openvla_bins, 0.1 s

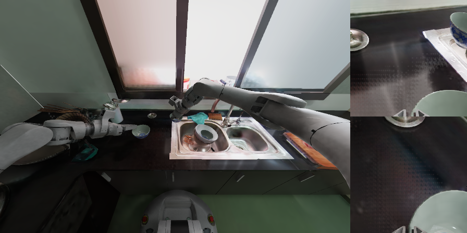R -24 15 787, -35 37 86, 62 -59 51, 3. L -269 67 654, 48 4 88, 87 14 -48, 4. Base. Camera 615, 0 -78 -62

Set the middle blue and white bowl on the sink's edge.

124 128 129 128 128 127 0 126 130 128 128 128 128 0 128 128 128
